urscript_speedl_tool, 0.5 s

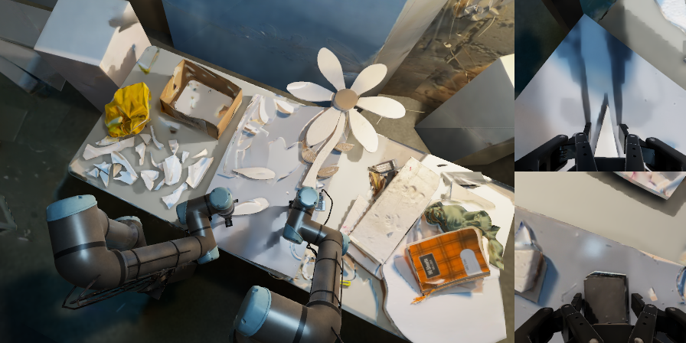R 182 1425 196, 0 100 -3, -7 -3 -100, 76. L -118 1417 187, 0 100 -3, -23 3 97, 44. Camera 1481, 1 97 25, 100 -1 0

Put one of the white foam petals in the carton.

speedl(in_tool([0.000, 0.000, 0.005, 0.00, 0.00, 0.00]), a=5) # right
rq_move(34) # right
speedl(in_tool([0.000, 0.000, 0.005, 0.00, 0.00, 0.00]), a=5) # left
rq_move(126) # left
